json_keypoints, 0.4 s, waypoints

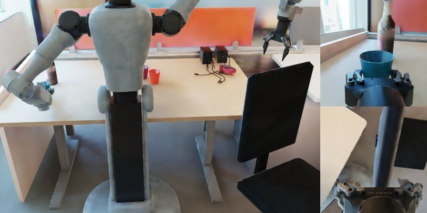R -54 -697 388, -9 16 -98, -85 -53 -1, 101. L 395 521 41, 95 23 -23, 24 -97 0, 69. Camera -1460 -90 919, 87 -5 -48, -6 -100 0
{"right": {"points": [-43.8, -716.1, 506.1, -2.6, -664.4, 389.0, -105.5, -728.6, 387.3]}, "left": {"points": [281.6, 493.3, 68.1, 405.7, 478.1, 40.6, 384.4, 564.4, 40.8]}}

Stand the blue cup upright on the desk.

{"right": {"points": [-63.2, -723.3, 506.1, -17.4, -677.0, 388.4, -125.3, -732.9, 387.2]}, "left": {"points": [281.7, 493.4, 68.0, 400.8, 498.1, 40.4, 389.5, 544.3, 40.6]}}
